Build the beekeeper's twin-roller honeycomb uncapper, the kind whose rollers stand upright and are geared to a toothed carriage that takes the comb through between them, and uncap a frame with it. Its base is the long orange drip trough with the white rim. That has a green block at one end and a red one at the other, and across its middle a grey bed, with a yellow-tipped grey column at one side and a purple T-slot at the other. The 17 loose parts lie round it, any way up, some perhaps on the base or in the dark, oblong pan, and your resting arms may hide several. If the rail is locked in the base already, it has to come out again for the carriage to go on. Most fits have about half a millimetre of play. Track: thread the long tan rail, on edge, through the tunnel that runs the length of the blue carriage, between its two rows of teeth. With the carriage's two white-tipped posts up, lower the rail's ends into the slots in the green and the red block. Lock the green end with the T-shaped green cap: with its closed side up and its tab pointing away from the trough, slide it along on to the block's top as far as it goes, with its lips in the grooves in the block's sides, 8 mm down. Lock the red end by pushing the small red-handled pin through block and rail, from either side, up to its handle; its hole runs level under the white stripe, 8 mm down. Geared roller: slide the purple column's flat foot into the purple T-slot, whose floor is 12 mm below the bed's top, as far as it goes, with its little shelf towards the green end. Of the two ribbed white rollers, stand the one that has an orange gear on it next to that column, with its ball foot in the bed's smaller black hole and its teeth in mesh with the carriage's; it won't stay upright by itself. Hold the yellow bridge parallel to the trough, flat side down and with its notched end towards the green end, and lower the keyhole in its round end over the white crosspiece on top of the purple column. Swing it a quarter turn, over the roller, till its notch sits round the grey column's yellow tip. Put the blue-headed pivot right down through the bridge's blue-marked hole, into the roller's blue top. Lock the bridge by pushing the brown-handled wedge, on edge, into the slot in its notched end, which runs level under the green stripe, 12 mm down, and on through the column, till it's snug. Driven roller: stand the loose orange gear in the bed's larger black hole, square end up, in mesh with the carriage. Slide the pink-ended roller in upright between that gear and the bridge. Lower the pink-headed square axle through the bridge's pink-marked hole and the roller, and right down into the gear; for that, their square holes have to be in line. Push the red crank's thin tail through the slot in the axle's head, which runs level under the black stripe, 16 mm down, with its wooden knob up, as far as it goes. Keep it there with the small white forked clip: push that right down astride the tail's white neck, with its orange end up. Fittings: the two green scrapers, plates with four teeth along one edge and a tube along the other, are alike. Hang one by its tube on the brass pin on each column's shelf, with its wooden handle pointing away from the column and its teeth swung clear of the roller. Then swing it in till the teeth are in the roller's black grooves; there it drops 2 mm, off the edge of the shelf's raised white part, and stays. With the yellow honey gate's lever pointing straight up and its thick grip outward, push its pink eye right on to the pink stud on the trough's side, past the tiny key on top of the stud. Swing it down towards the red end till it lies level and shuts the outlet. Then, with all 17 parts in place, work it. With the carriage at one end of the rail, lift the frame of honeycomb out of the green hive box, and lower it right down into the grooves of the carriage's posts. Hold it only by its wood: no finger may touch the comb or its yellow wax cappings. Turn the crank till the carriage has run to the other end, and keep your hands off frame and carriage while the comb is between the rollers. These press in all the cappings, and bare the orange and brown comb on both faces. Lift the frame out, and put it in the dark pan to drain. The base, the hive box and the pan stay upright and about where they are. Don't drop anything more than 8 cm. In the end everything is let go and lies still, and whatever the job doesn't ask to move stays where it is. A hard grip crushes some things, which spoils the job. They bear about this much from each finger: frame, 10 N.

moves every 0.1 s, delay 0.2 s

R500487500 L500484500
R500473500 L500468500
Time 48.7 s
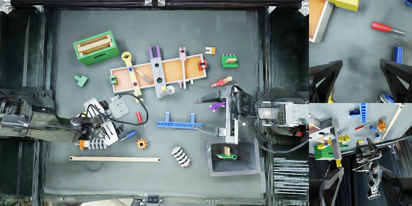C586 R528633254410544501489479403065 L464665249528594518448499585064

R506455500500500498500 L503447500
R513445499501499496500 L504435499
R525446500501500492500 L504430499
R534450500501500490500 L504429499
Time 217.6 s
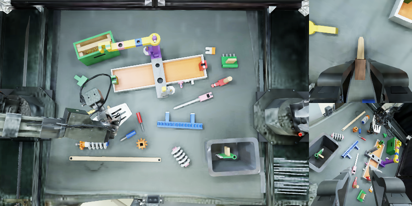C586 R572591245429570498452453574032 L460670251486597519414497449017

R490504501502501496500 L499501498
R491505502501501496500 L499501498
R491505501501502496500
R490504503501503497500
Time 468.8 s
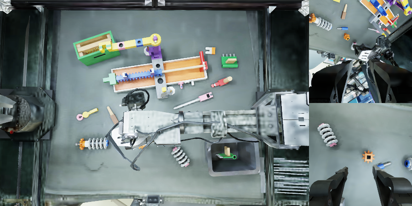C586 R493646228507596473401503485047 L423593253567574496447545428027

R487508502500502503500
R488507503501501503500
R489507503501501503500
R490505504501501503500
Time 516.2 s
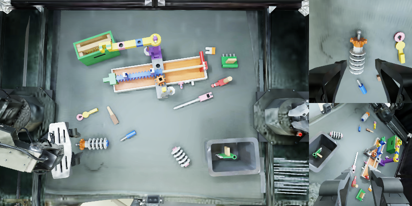C586 R569592245431572499451453573028 L436654227503600496510495401048

L498507495500505501500
L497505496500504501500
L497505496
L497506497
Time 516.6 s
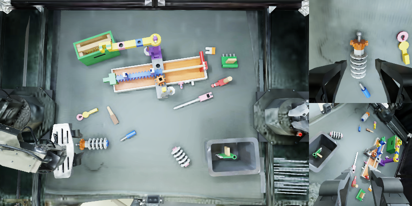C586 R569592245431572499451453573028 L436657227503600496506496400048

L497507497
L498505497
L498503497
L497501497
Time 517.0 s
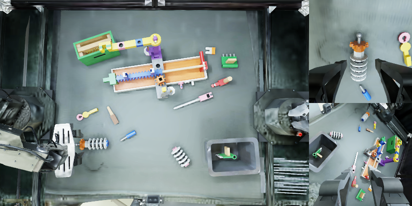C586 R569592245431572499451453573028 L436659227503600496506496400048

L498500497
L497500497
L497500497
L498500497
L497500497
L498500497
L497500497
L497500497
L498500497
L497500497
L497500497
L497500497
L498500497
L498500497
L498500498
L498500498
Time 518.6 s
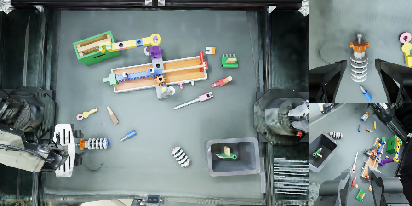C586 R569592245431572499451453573028 L436659227502600496505496400048

L498500498
L498500498
L498500498
L498500498
L498500498
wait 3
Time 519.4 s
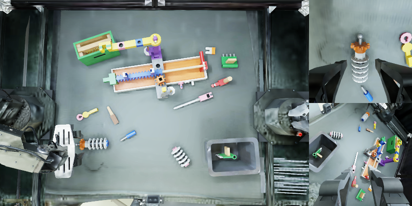C586 R569592245431572499451453573028 L435659226502600496504496400048

hold
L500503500
L500505500
L500506500
L501507500
L501507500
L501507500
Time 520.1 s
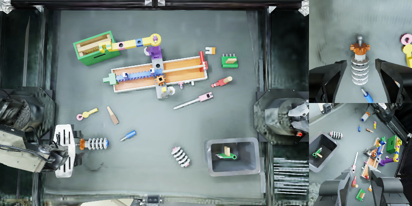C586 R569592245431572499451453573028 L435661226502600496504496400048

L501507500
L501506500
L501506500
L501507500
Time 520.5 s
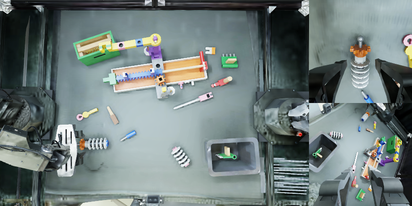C586 R569592245431572499451453573028 L435663226502600496504496400048

L500507499
L501507499
L500507500
L501507500
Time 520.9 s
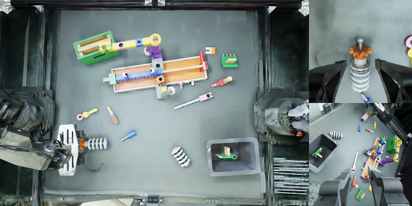C586 R569592245431572499451453573028 L435665226502600496504496400048

L500507500
L500504500
L501505500
L501506500
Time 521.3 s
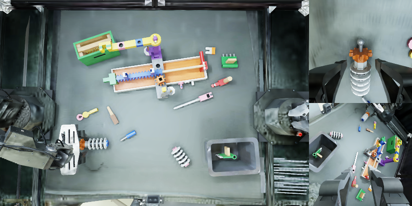C586 R569592245431572499451453573028 L435668226502600496504496400048

L500507500
L500504500
L501503500
L500503500
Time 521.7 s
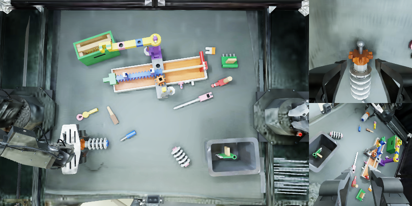C586 R569592245431572499451453573028 L435669226502600496504496400048

L500504500
L500504500
L501502500
hold
